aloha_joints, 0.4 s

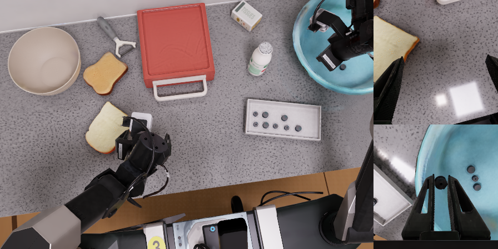R joints -7 122 -111 61 12 -41, 423 -343 145, 22 15 -96, 60 -80 1, 13. L joints -48 92 -47 5 24 -23, 280 126 144, 62 -16 -77, -25 -97 0, 94. Camera 109 54 987, 22 -3 -98, -15 -99 0
[-0.836, 1.609, -0.821, 0.082, 0.411, -0.407, 0.99, -0.117, 2.130, -1.935, 1.056, 0.205, -0.721, 0.14]

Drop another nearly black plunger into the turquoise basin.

[-0.836, 1.609, -0.821, 0.082, 0.411, -0.407, 1.00, -0.204, 2.350, -2.144, 1.079, 0.227, -0.794, 0.00]
